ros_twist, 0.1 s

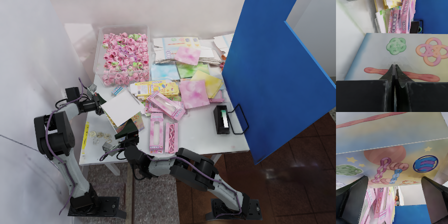R 329 176 133, 88 47 -2, 10 -14 98, 87. L 460 281 104, 48 -82 -31, -5 -38 92, 0. Camera -82 -12 925, 53 1 -85, 2 -100 0

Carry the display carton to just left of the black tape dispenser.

right_twist: {linear: {x: 0.000, y: 0.000, z: 0.000}, angular: {x: 0.01, y: 0.00, z: 0.03}}
right_gripper: {position: 0.087}
left_twist: {linear: {x: -0.015, y: -0.011, z: 0.002}, angular: {x: -0.03, y: 0.04, z: -0.04}}
left_gripper: {position: 0.000}
